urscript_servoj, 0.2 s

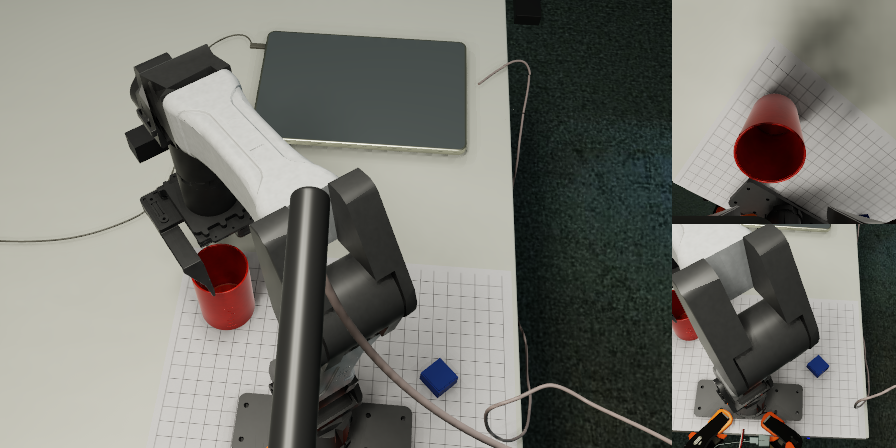R joints 38 78 64 -79 0 0, 128 100 133, -2 -2 -100, 62 -79 0, 74. Camera -320 -43 926, 55 5 -84, 9 -100 0
servoj([0.6659, 1.3543, 1.1234, -1.3743, 0.0032, 0.0011])
rq_move(0)

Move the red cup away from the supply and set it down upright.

servoj([0.7269, 1.4048, 1.0884, -1.2691, 0.0042, 0.0032])
